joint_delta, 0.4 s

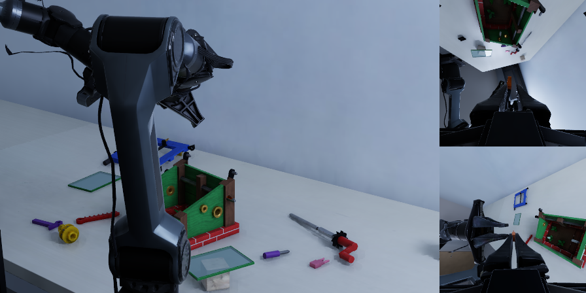R joints 30 79 -52 71 29 -28, 298 -31 278, 46 76 -46, 28 -61 -74, 6. L joints -22 89 -64 -69 48 -69, 307 15 281, 25 -83 -49, 95 10 31, 20. Camera -577 -894 577, 73 61 -31, 64 -77 0

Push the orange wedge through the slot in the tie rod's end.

R489508488459513461494 L506467509636452559540
